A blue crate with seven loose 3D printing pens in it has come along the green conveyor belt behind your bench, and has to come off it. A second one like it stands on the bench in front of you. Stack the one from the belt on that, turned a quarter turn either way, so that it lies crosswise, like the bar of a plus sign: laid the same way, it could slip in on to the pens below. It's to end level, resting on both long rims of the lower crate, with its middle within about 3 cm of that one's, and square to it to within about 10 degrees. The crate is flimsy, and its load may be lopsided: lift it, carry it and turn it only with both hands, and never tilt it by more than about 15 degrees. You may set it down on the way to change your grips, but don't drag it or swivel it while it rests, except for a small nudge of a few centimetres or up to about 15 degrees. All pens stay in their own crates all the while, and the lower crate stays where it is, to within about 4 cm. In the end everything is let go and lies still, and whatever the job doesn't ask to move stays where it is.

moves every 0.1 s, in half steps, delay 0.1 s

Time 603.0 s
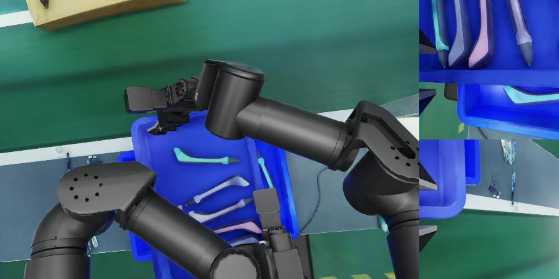C584 R444680269433572482482508598043e552620239 L516680191500596473598505518044e438618228

R499434508 L471438511
R502470504 L479468506
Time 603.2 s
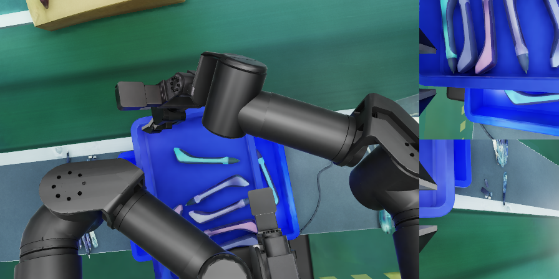C584 R444672269433572482482507598043e554618241 L513672192501596474598504518044e435614230

R500486504 L496488503
hold
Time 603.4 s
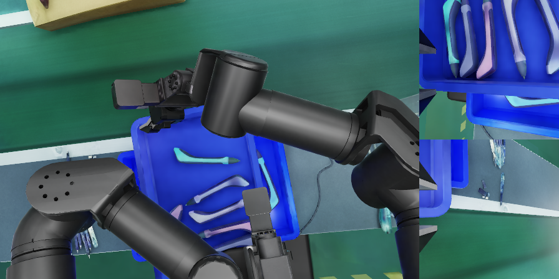C584 R443669270433572482481507598043e554617242 L512670192501597474598504518044e433613230

hold
hold
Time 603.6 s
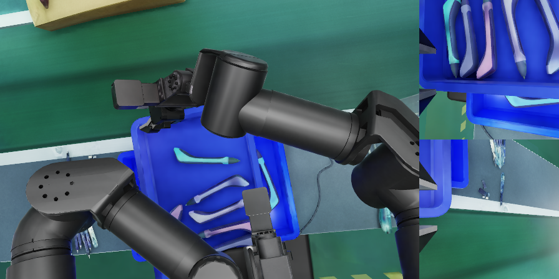C584 R443669270433572482482507598043e554617242 L512670192501597474598504518044e433613230

hold
hold
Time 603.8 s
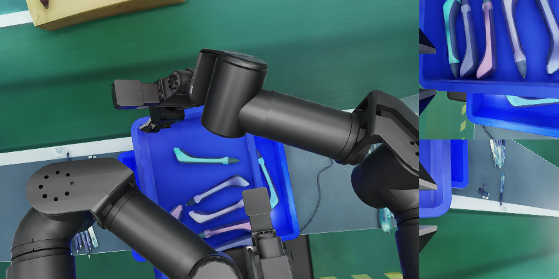C584 R443669270433572482482507598043e554617242 L512670192501597474598504518044e433613230

hold
hold
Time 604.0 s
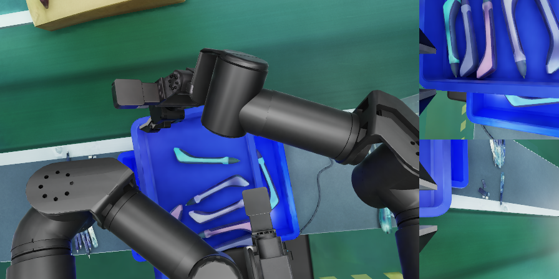C584 R443669270433572482482507598043e554617242 L512670192501597474598504518044e433613230

hold
hold
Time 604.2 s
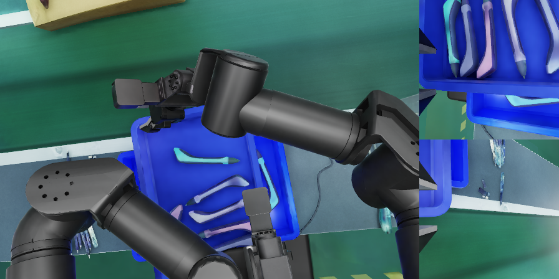C584 R444669270432572482482507598043e554617242 L512669192501597474598504518044e433613230

hold
hold
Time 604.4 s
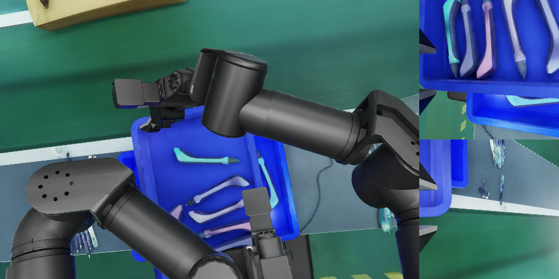C584 R444669270432572482482507598043e554617242 L512669192501597474598504518044e433613230

hold
hold
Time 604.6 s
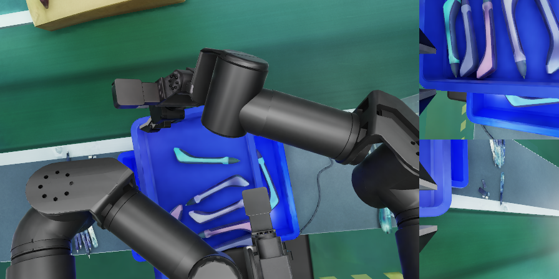C584 R444669270432572482482507598043e554617242 L512669192501597474598504518044e433613230

done
